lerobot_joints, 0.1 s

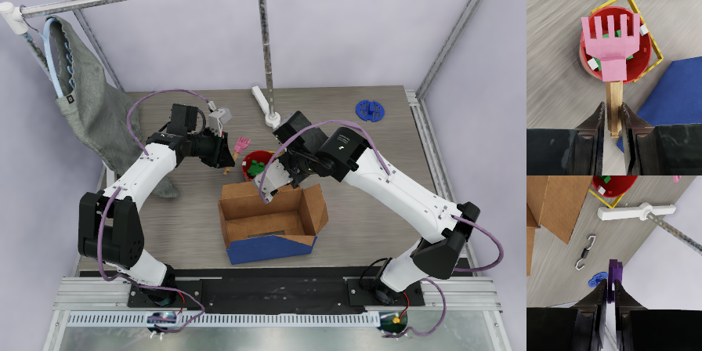R joints 52 89 97 -67 11 -80, 278 -61 273, 48 27 -84, 64 54 54, 7. L joints -13 89 68 -29 35 7, 345 124 157, 37 -68 -63, -63 -69 36, 14. Camera -175 17 950, 51 1 -86, -1 -100 -2
{"right_j1.pos": 51.8, "right_j2.pos": 88.5, "right_j3.pos": 96.9, "right_j4.pos": -67.1, "right_j5.pos": 11.2, "right_j6.pos": -80.2, "right_grip.pos": 8, "left_j1.pos": -13.3, "left_j2.pos": 89.4, "left_j3.pos": 67.8, "left_j4.pos": -29.0, "left_j5.pos": 34.7, "left_j6.pos": 7.0, "left_grip.pos": 16}

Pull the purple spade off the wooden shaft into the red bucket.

{"right_j1.pos": 48.6, "right_j2.pos": 94.1, "right_j3.pos": 101.8, "right_j4.pos": -68.2, "right_j5.pos": 6.1, "right_j6.pos": -68.5, "right_grip.pos": 0, "left_j1.pos": -12.3, "left_j2.pos": 81.3, "left_j3.pos": 58.4, "left_j4.pos": -19.3, "left_j5.pos": 36.2, "left_j6.pos": 18.9, "left_grip.pos": 0}
